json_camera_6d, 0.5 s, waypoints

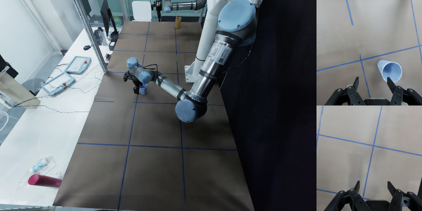R 11 -1123 1783, 2 55 84, -15 -83 54, 88. L -157 -134 1162, 3 49 87, 26 -85 46, 87. Camera 1013, -1 -57 -82
{"right": {"position": [0.011, -1.123, 1.783], "rotation": [-0.989, 0.133, -0.062, -0.145, -0.826, 0.544], "gripper": 0.088}, "left": {"position": [-0.157, -0.134, 1.162], "rotation": [-0.964, -0.215, 0.157, 0.264, -0.846, 0.463], "gripper": 0.087}}

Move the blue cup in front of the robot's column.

{"right": {"position": [0.011, -1.123, 1.783], "rotation": [-0.989, 0.133, -0.062, -0.145, -0.826, 0.544], "gripper": 0.088}, "left": {"position": [-0.152, -0.154, 1.178], "rotation": [-0.965, -0.213, 0.153, 0.260, -0.854, 0.451], "gripper": 0.087}}
